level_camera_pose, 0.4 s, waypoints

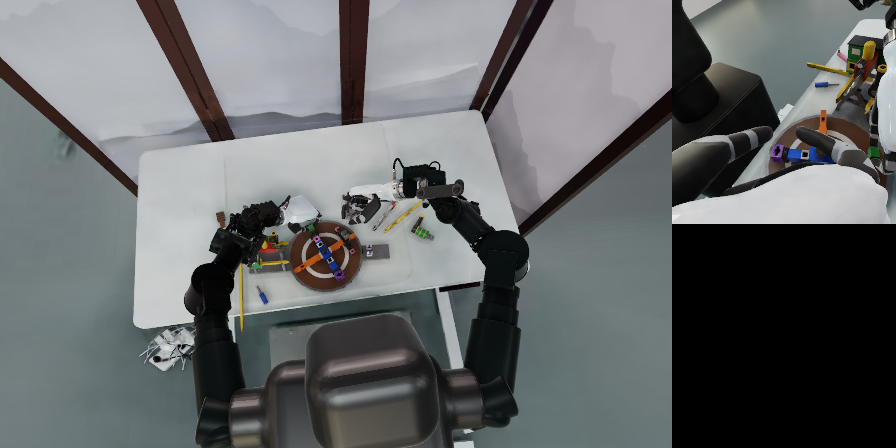R 14 1015 401, -58 43 -69, -67 24 71, 18, tips -29 133 182, -35 168 191, -34 130 137, -57 133 135, -75 133 133. L -93 1178 440, 23 92 -32, 84 -2 54, 16, tips 46 132 180, 53 164 188, 48 129 136, 70 130 131, 89 132 128. Camera 1244, -1 93 36, 100 2 0
R503754350442543431433524571018t500500500i500500500m500500500r500500500l500500500 L477795360523592468584498554016t500500500i500500500m500500500r500500500l500500500

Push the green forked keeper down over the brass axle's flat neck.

R503754350442543431433524571022t500501500i500499500 L477794359516596479584498554000
